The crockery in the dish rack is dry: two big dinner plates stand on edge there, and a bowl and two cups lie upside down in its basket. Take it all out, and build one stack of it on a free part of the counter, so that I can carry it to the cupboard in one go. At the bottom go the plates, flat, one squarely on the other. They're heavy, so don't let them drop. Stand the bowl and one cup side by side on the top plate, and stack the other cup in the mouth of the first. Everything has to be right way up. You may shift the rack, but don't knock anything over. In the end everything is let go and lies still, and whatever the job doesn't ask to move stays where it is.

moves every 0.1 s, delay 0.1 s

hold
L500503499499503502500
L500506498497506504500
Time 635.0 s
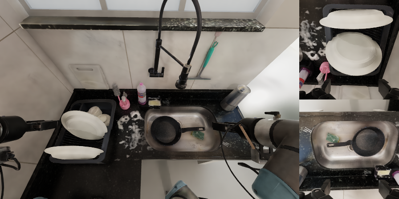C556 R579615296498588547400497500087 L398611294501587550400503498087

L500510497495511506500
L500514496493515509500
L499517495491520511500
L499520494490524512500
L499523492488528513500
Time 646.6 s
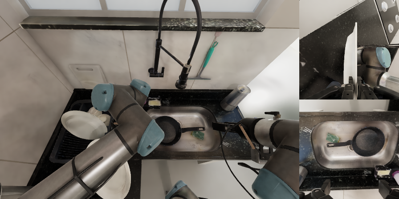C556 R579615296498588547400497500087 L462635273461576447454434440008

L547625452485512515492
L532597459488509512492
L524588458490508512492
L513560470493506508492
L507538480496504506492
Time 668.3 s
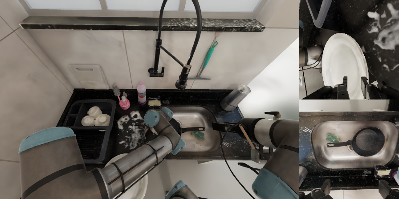C556 R579615296498588547400497500087 L485690279452566443542575551028

L447456532516485489500
L441452536518484488500
L436448539520483488500
L449459531516487491500
L448458532517486491500
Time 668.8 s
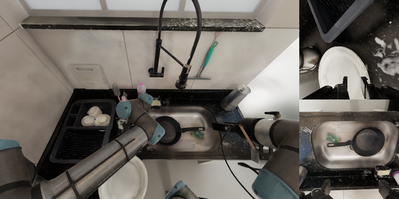C556 R579615296498588547400497500087 L468676289469580449541560569028

L446456533517485491500
L440451537519484491500
L435447540521482491500
L449458531517486493500
L447457532518486494500
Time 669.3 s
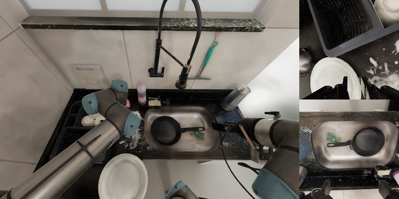C556 R579615296498588547400497500087 L453663299482590460535544583028

L445456533519485494500
L440451537521484494500
L435446541523483494500
L449457532518486496500
L464469522513490497500
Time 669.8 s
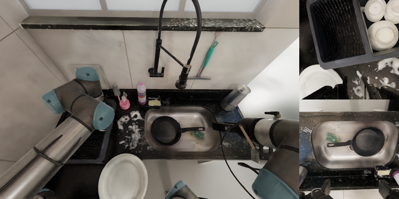C556 R579615296498588547400497500087 L434648310495598479521522595028

L479482513507494499500
L490490507504497499500
L496495504
L498497502
hold
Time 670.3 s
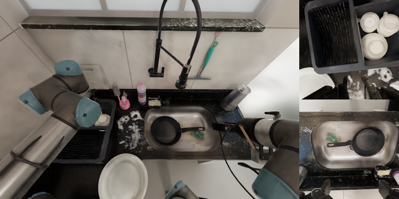C556 R579615296498588547400497500087 L427643314498599487515513598028

hold
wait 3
L498506506
L488521524501498500500
L472543549503496499500
L449569575505494499500
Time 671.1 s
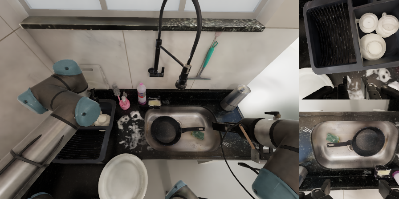C556 R579615296498588547400497500087 L426644317498599488515512598028

L454561565504495499500
L433580575506494499500
L413595577507493499500
L426580561505494499500
L410592559506493500500
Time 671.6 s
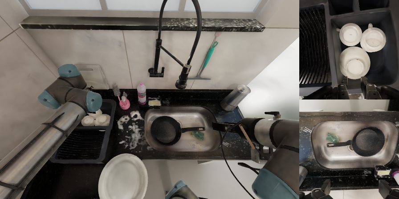C556 R579615296498588547400497500087 L410664338500600494509506599028

L432568539504495500500
L421576536505494500500
L420575529504494501500
L429566522504495501500
L447549514502496501500
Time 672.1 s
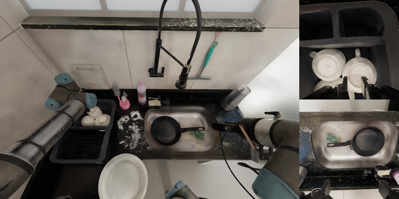C556 R579615296498588547400497500087 L387687352500600499502500600028

L467532507
L482518503
L491510501
L496506500
L498504500
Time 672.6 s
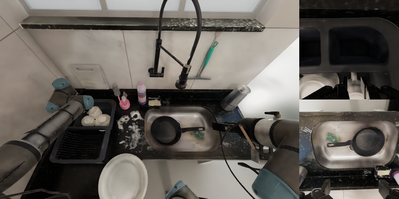C556 R579615296498588547400497500087 L376696355500600501500499600028

L499502500
hold
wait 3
R498501501
R492505504499498501500
R483511508497496502500
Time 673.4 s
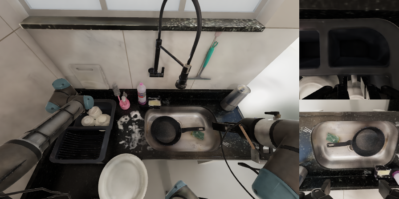C556 R579615296498588547400497500087 L376697355500600501499499600028

R471519514495494503500
R457528518492491504500
R442536521490489505500
R427544522488486505500
R412552520486484504500
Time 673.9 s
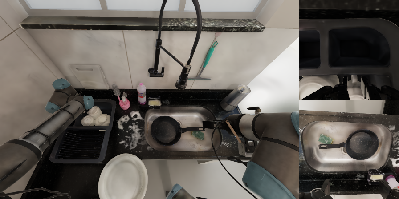C556 R569621300491590542400494493087 L376697355500600501500499600028

R398558515485483502500
R386564507484481500500
R409551503488485500500
R402554494487485498500
R396558484487484496500
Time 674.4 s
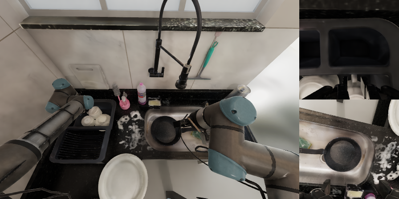C556 R541637305483595526403489478087 L376697355500600501500499600028

R384565472487483494500
R407552474490486495500
R403555464490485493500
R403557453491485492500
R399562442491484491500
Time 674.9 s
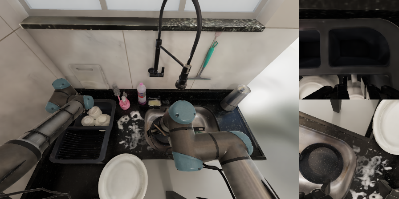C556 R511654298485598511407490464087 L376697355500600501499499600028

R421549451493487492500
R424549445494487492500
R431547441496487492500
R434547438497487491500
R441544438497488492500
